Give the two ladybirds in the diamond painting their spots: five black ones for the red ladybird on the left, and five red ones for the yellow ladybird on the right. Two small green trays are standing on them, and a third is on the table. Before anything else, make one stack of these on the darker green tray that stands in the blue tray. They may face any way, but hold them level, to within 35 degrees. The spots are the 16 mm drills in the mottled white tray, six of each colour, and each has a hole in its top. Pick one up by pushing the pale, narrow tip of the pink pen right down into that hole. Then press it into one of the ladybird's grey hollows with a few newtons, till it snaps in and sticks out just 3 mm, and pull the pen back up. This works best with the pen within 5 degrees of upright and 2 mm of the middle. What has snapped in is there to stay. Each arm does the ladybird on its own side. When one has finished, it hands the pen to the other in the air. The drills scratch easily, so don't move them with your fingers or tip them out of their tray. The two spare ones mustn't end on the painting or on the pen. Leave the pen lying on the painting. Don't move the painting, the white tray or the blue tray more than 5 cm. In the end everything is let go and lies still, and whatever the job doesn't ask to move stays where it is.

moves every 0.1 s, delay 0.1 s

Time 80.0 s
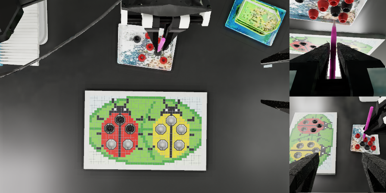C589 R539637256406534502502501600058 L500666274492581442600508497007

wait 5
L501500500
hold
L501502500
L501504500
L501506501
L501509501
L500511499499500501495
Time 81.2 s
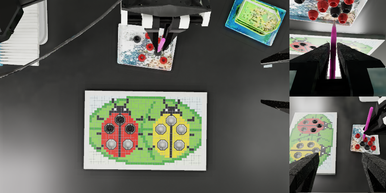C589 R539637256406534502502501600058 L500666275493581442600507497007

L500513499
L499514499
L498516499499500503495
L497516499498500504495
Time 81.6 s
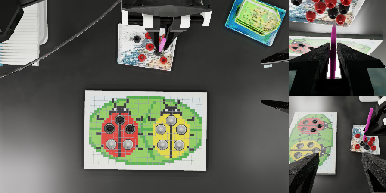C589 R539637256406534502502501600058 L501667275493581442600506497007

L498513499499500503495
L498511499
L499510500
L499510499
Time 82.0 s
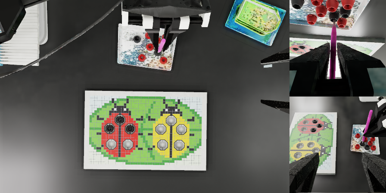C589 R539637256406534502502501600058 L501668275493581442600507497007

L499510499
L499507500
L499504501
L500503500
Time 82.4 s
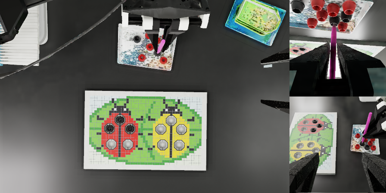C589 R539637256406534502502501600058 L500670274492581441600508497007

L500502500
hold
L501496500
L501491501500500498495
L501486501
L501481501
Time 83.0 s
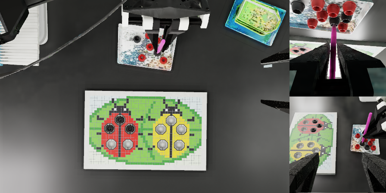C589 R539637256406534502502501600058 L500670274491581441600508497007

L498476493
L495471486501499497495
L485475469501499497495
L477482453
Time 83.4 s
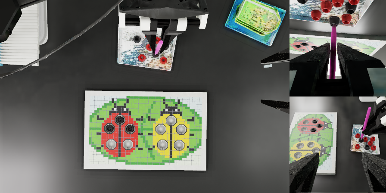C589 R539637256406534502502501600058 L498665271492581442600508498007

L469487437
L464489430501501498495
L462490428501501497495
L462492429
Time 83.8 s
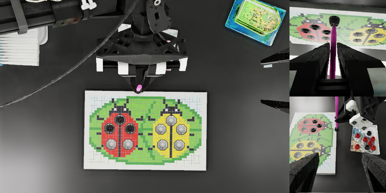C589 R539637256406534502502501600058 L487663249493582443600507497007

L466495438
L470498447
L480504467
L489510482
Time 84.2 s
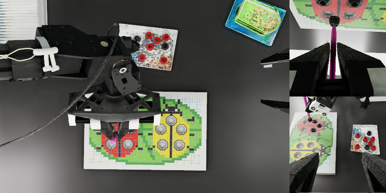C589 R539637256406534502502501600058 L477664229493582443600506496007

L494507494
L497503498
L498500499
L497500498
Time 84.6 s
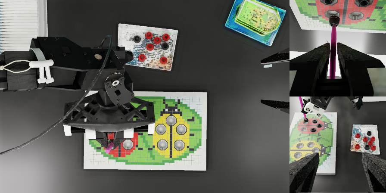C589 R539637256406534502502501600058 L477666228494582443600506498007

L497500499
L497499498
L499498499
hold
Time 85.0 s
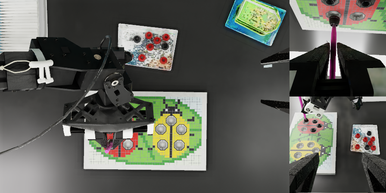C589 R539637256406534502502501600058 L476666228494582443600506498007

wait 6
L499501499
L500502498
L499504498500501501495
L499505499
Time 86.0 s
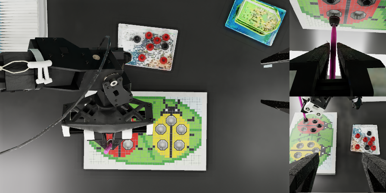C589 R539637256406534502502501600058 L476666228494582443600506498007

L499508500
L499511500
L500512500500500502495
L499514500500500503495
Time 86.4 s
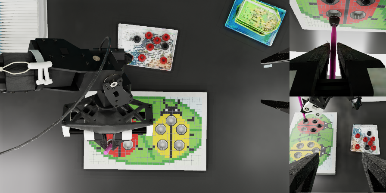C589 R539637256406534502502501600058 L476667228494582443600505497007

L499514500500500503495
L499515500500500503495
L499512500
L499509500
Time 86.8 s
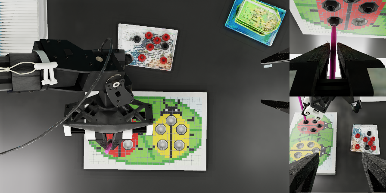C589 R539637256406534502502501600058 L476669227493582443600507497007

L500507500
L500507500
L500507500
L500506500
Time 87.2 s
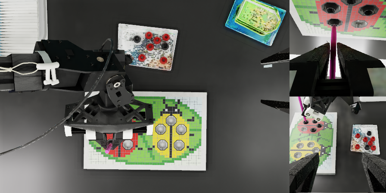C589 R539637256406534502502501600058 L476670227492581443600507497007

L499504501
L499504500
L499504500
L499504500
L499503500
L499503500
L499503500
L499503500
L499503500
L499503500
L500497501500500499495
L502491501500500498495
L501487501
L501483501501500497495
L504477506501500497495
L508474510
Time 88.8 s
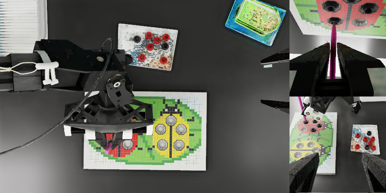C589 R539637256406534502502501600058 L475668228492582443600507496007

L517479525
L525484539
L532490555500497499495
L535495562
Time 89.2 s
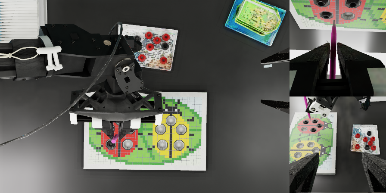C589 R539637256406534502502501600058 L482663237492582443600506496007

L537496566
L537495566
L536495565
L535495563
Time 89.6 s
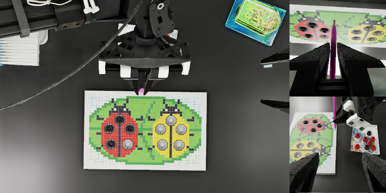C589 R539637256406534502502501600058 L494664259492581443600507496007

L530495555
L526495547
L517498532
L510502520
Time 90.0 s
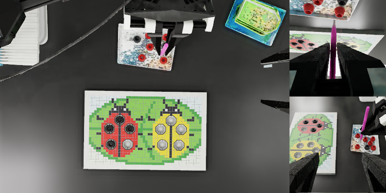C589 R539637256406534502502501600058 L503666275492581442600507496007

L505499510
L503495507
L503492505
L502491505
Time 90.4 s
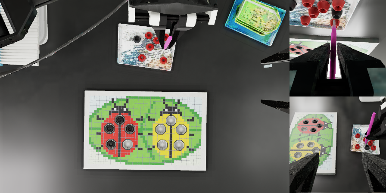C589 R539637256406534502502501600058 L503668276492581442600507495007

L502491505
L502491505
L502491505
L501492504
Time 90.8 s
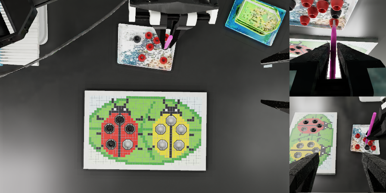C589 R539637256406534502502501600058 L504667276492581442600506496007

L501493503
L501494501
L501494499
L501495499
